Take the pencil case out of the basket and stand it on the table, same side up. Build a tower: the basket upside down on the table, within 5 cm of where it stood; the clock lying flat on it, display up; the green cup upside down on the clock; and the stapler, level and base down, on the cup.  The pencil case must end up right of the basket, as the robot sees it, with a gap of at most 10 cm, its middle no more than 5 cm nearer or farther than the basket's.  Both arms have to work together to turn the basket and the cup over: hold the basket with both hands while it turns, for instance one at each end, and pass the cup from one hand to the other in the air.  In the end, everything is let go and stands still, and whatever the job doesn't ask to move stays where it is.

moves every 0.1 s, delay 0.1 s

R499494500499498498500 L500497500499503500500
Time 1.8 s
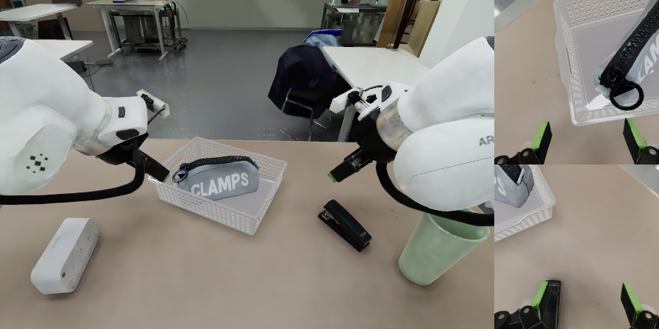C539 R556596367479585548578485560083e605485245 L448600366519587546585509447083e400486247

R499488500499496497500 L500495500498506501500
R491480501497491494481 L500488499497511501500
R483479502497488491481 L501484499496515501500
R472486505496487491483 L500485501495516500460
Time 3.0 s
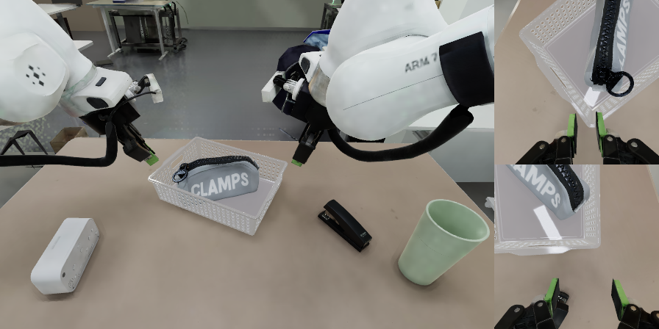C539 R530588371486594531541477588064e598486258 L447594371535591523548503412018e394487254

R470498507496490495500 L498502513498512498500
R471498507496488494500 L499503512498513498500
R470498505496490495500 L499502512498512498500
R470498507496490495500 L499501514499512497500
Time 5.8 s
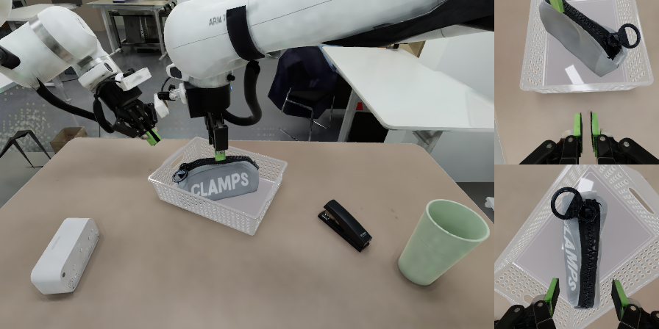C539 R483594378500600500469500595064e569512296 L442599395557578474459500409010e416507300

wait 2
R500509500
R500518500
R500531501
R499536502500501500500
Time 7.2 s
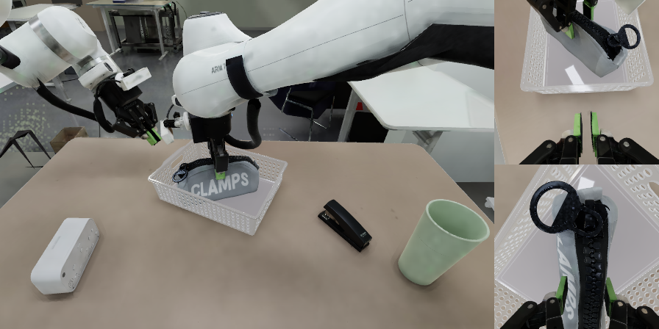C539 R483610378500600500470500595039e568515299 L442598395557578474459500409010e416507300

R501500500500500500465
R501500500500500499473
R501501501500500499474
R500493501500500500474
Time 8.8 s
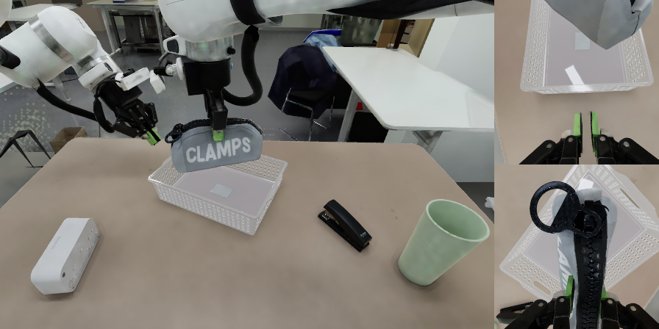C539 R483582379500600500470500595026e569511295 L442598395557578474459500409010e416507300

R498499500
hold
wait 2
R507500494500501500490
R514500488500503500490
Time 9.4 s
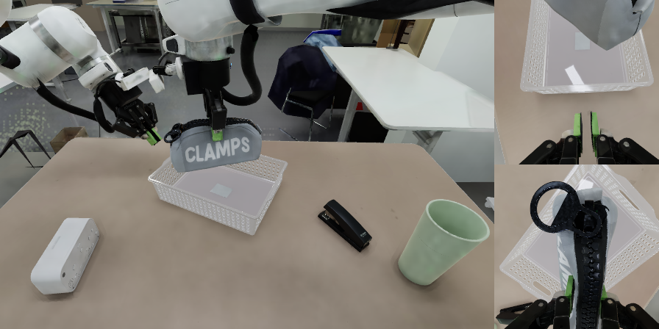C539 R483582378500600500470500595026e570510294 L442598395557578474459500409010e416507300

R524500481500505500490
R528500477501505500490
R528502477501505500490
R530503481501506500490
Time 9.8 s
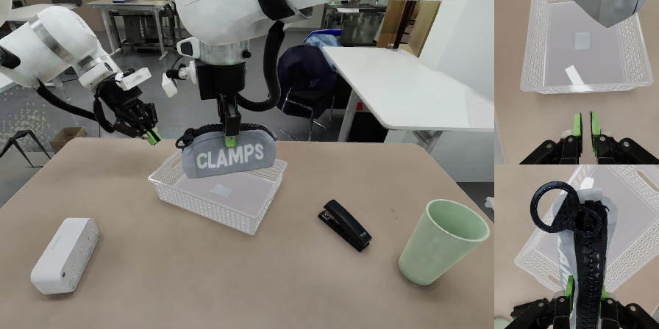C539 R492582371500600500476500597026e576502287 L442598395557578474459500409010e416507300

R533503485500506500490
R536503487500506501490
R522501490500503501490
R522501495500503500490
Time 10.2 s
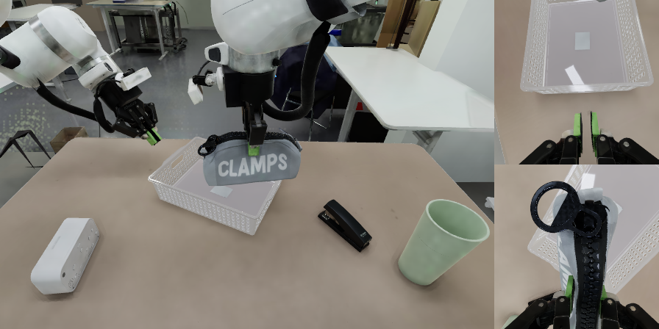C539 R505583365500600499484501599026e584494279 L442598395557578474459500409010e416507300

R528502500500505500490
R540503500500506500490
R527500498501503501490
R523501497501503500490
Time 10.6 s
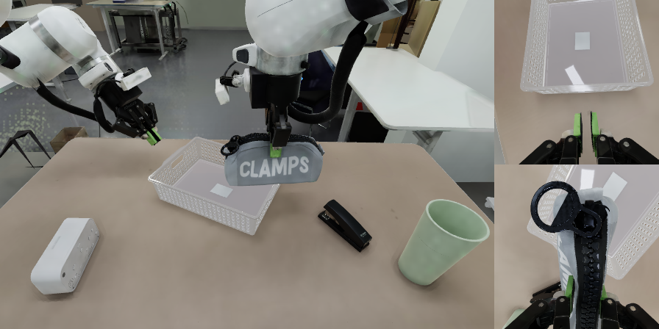C539 R517583365500600499490501600026e589491273 L442598395557578474459500409010e416507300

R528503500500505500490
R540503501500506500490
R528500500501503501490
R525501498501503500490
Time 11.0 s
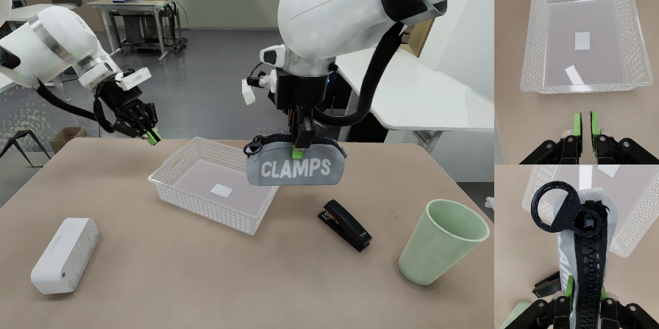C539 R529584365500600499497501600026e592489269 L442598395557578474459500409010e416507300

R529503499500505500490
R539503501500506500490
R527501501500504501490
R524501502500504500490
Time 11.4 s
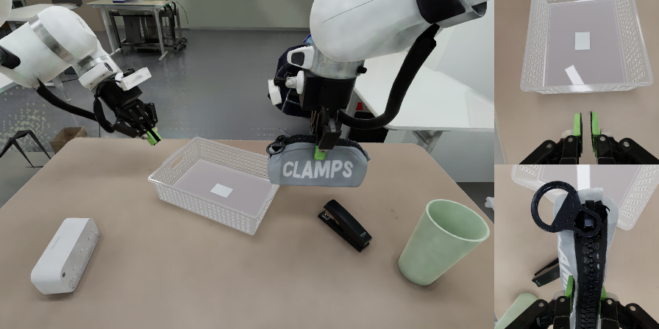C539 R541585366500600499503500600026e596488264 L442598395557578474459500409010e416507300

R528502507500505500490
R539502510501506500490
R524500506
R518501509500503500490
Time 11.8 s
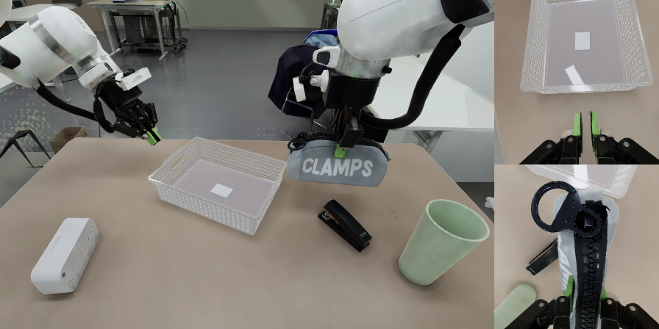C539 R553585369500600500510500599026e598487263 L442598395557578474459500409010e416507300

R520502516500504500490
R532503525500506500490
R521502516500503500490
R513510512500504499490
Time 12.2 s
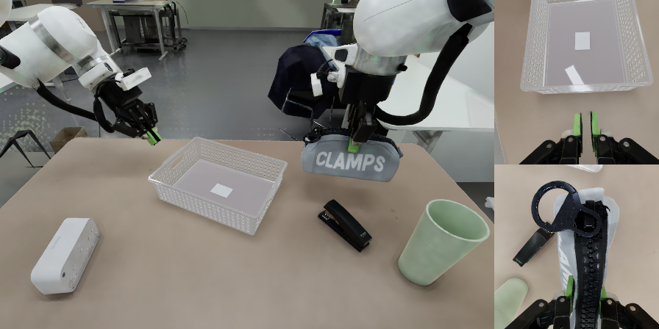C539 R562586376499600500516500599026e599488266 L442598395557578474459500409010e416507300

R514518514500506499490
R517519517500506500490
R510524510500505500490
R501528501500505500490
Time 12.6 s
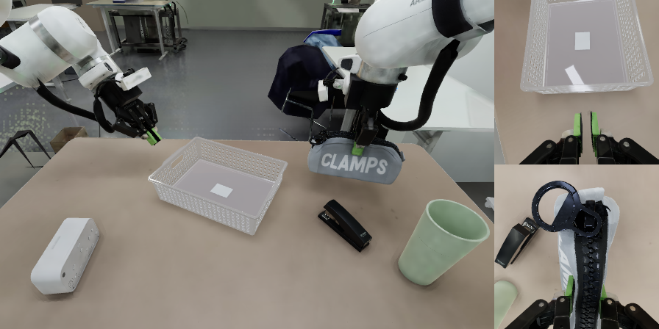C539 R568593381500600499524501597025e598489272 L442598395557578474459500409010e416507300

R501533500501505500490
R503529502501504500490
R502521501501503500490
R501513500
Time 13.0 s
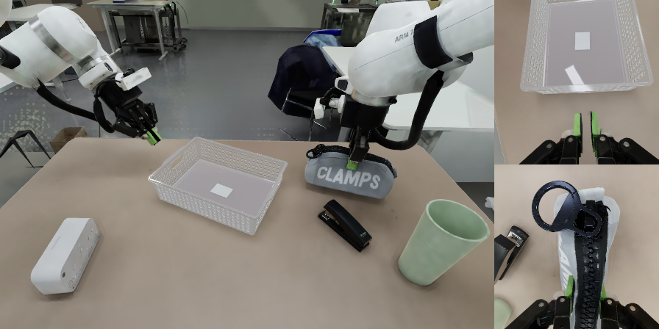C539 R568604381499600500530501596025e597491276 L442598395557578474459500409010e416507300

R500511500
R501507500
R501507500
R501505500
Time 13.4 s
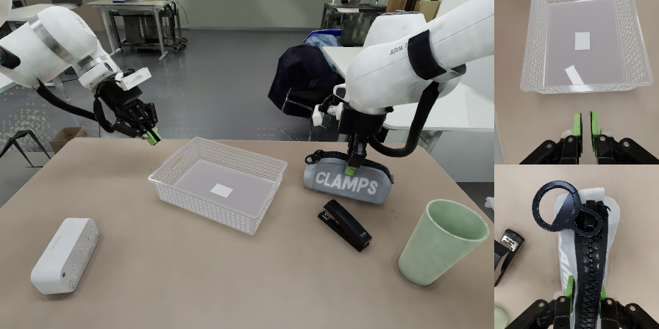C539 R568608381499600500530500595025e597491278 L442598395557578474459500409010e416507300

R501504500
R501502500500500499531
R501502500500501499531
R501502500500501499531
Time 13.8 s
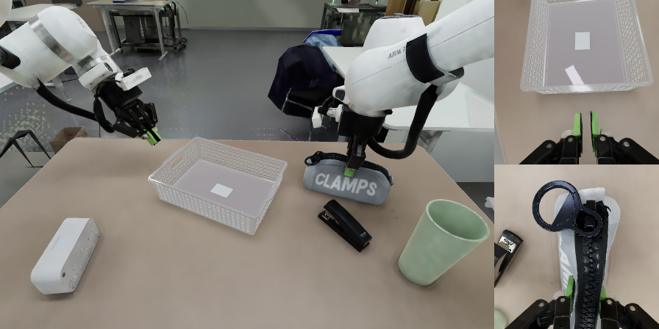C539 R568609381500600500530500595029e597491278 L442598395557578474459500409010e416507300

R501502500500500500523
R501493500500500500515
R501485499500500500507
R498468497501500501500
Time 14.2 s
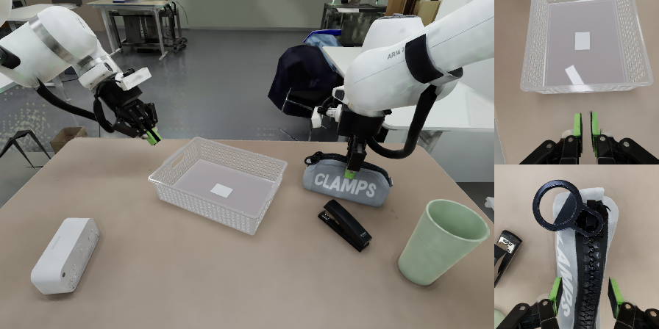C539 R568608382500600500531500595056e597491277 L442598395557578474459500409010e416507300

R496459495501500502500
R486460488502501507460
R478468484504502511460
R472483480506502513460
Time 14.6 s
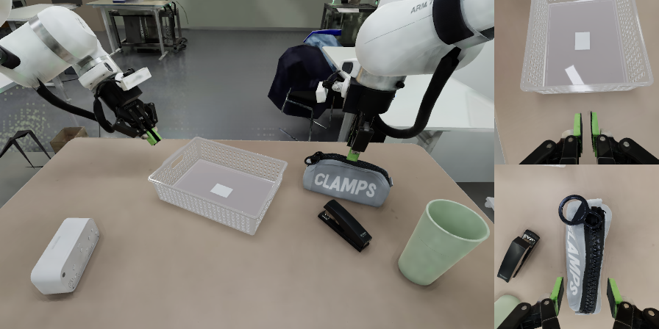C539 R564593380493600503532500595049e599488269 L442598395557578474459500409010e416507300

R471493478506503513466
R476500482504502511474
R477502483504502510483
R474503481505502511492
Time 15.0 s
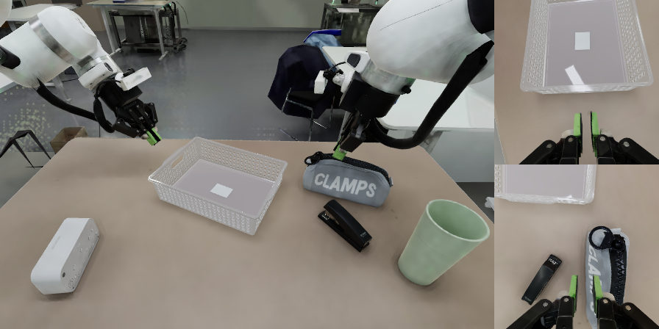C539 R553589372477597510535499594014e601486258 L442598395557578474459500409010e416507300

R473504480505502511500
R475507480505502512500
R475508482505502513500
R476509483505502511500
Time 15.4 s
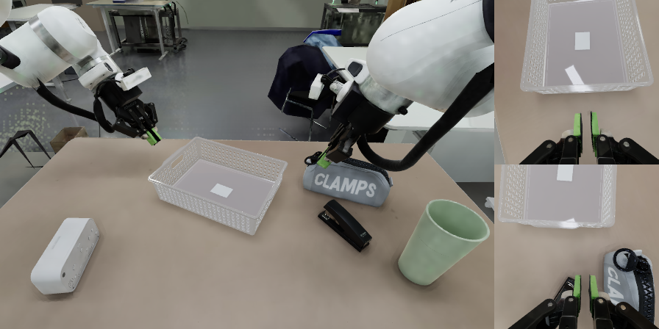C539 R541591365462591517538499593009e602485252 L442598395557578474459500409010e416507300

R482510486504502509500
R486509490503501508500
R490511492503501507500
R491510493502501505500
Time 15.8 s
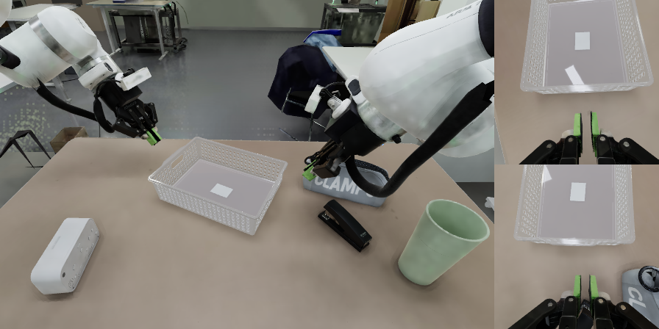C539 R534595359451584522540499592009e603485250 L442598395557578474459500409010e416507300

R492507495502501504500
R495505497501501503500
R497505498501501503500
R497505497
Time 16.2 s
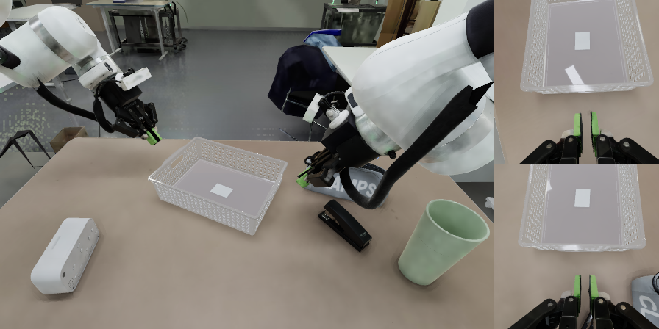C539 R531597357447581524541500591009e603485251 L442598395557578474459500409010e416507300

R497506497501500503500
R497506497501500503500
R497506498501501503500
R499504499
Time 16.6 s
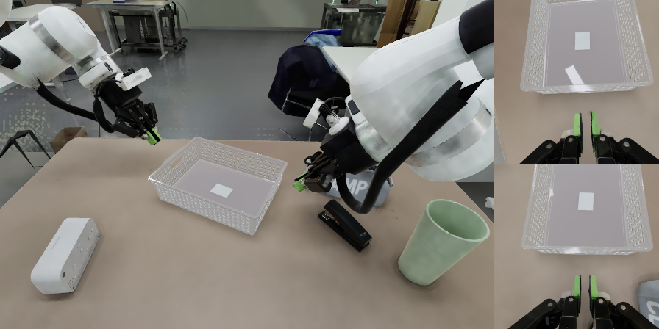C539 R529599356443578525541501591009e603485252 L442598395557578474459500409010e416507300

hold
hold
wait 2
R499506500 L502506499
R497511501 L504512499
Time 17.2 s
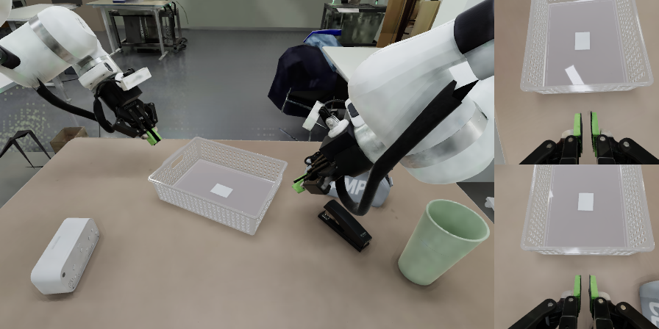C539 R529600356443578526542501591009e602486254 L442599395557578474459500409010e416507300

R490522505 L511524496
R485529508501500501500 L516531494500501500500
R488520507 L512521496
R490515507 L510516497
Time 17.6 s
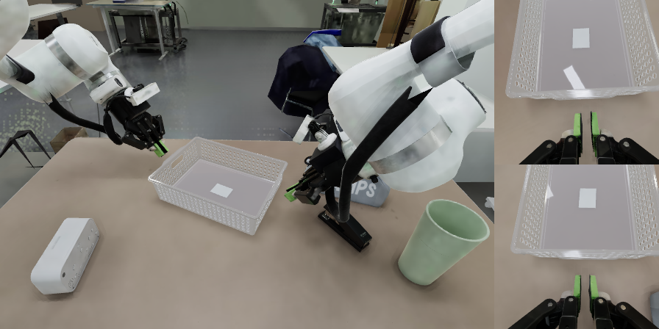C539 R525609357443578526541500591009e596487260 L446608393557578473458499409010e418508301

R488512506 L510514495
R489515504 L511516494
R493513505 L508511497
R495500504 L504501499
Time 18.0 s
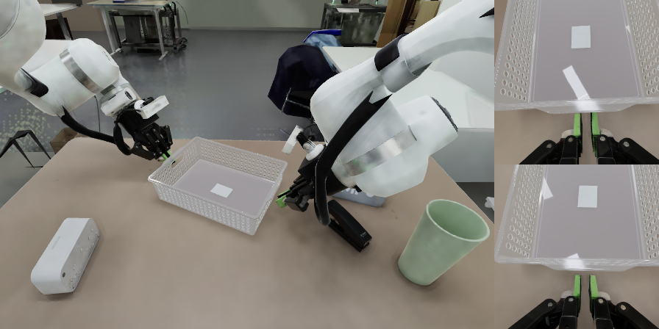C539 R521614359443578526541500591009e591489267 L450614392557578473458499409010e419509302

R494498502 L505499497
R493500502 L507499496
R493501504 L507500496
R494502504 L506500497
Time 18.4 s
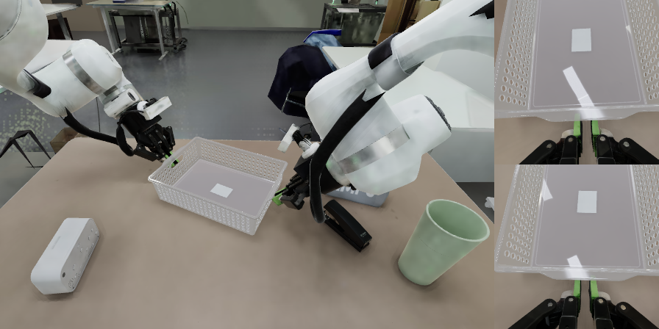C539 R519614360442577526541500591009e590489268 L452614391557578473458499409010e420509301

R495501503 L505500497
R495500501 L505499497
R495499502 L506499496
R495495501502500504500 L506494494498500495500
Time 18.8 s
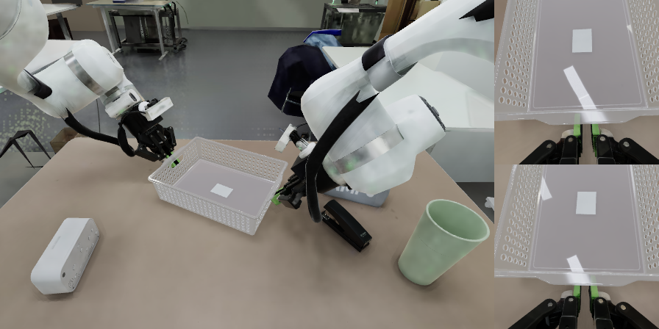C539 R518614361443577526542500591009e590489269 L453614391557578474459500409010e420509301

R495490501504499508500 L506489493496499491500
R496479500506496515500 L505479486494497485500
R497470499507494518500 L505474482493496483500
R499466496507493518500 L506469474493494482500
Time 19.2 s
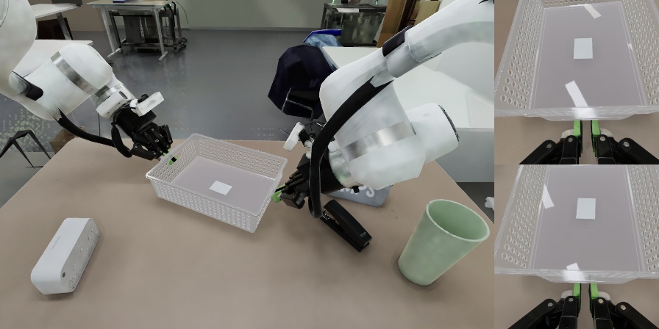C539 R518610361433568528539500592009e592489267 L452609389568568472462500408010e416508301

R499466494506492517500 L505468471494492483500
R499465494505491516500 L504466468495491484500
R500464495505490517500 L505464467495491484500
R499465494504489516500 L506465467496491484500
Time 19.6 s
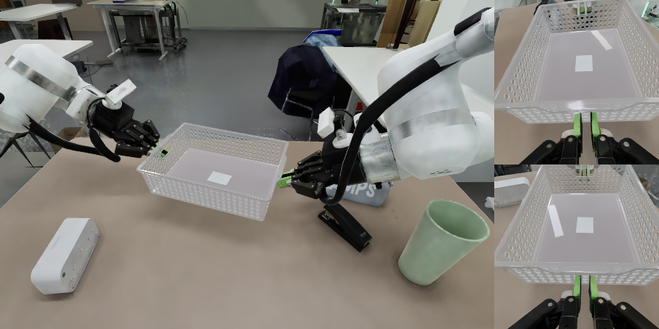C539 R519597359416548525528500596009e600487261 L452596378585548477473500404010e409501293

R498465493503489516500 L506466468496491484500
R497465494503490517500 L506467468497491483500
R497465494503491517500 L507468470498492483500
R496469494502492518500 L507470474498493482500
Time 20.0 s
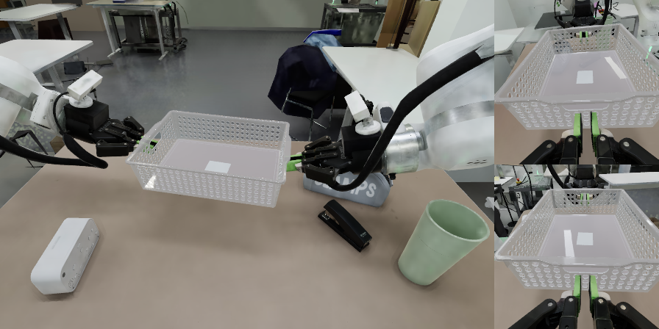C539 R520582357404526514515500599009e603486260 L452582367596526487487500401010e402494281

R495473495501493518500 L508472478498495482500
R494481498501496515500 L507480487498497485500
R494487500501498511500 L508487493499499489500
R494493499501499506500 L507493497500500494500
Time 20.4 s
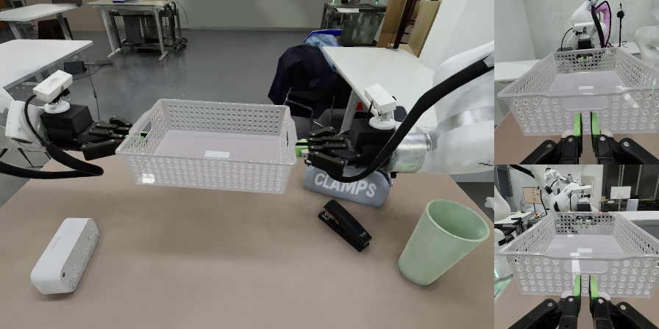C539 R521573355400504508508500600009e603487264 L452572360600504494494500400010e399491275

R494496498 L507498497
R494499499 L507501497
R494498499 L507500497
R494498499 L506500497
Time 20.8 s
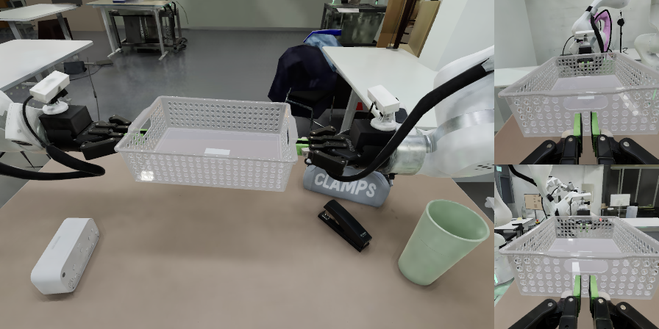C539 R521572355400500507507500600009e603487266 L452571360600500495495500400010e399491276

R494498499 L507500497
R494498499 L507500497
R494498499 L507500497
R494498499 L507500498
R494498499 L507500498
R494498499 L507500497
R494498499 L507500497
R494498499 L507500497
R494498499492499501500 L507500497492501501500
R493498499484499501500 L507500497484501501500
R493498499470499502500 L507500497470501502500
R493499499459499503500 L507500497459502503500
R493499499452499504500 L507499498452502503500
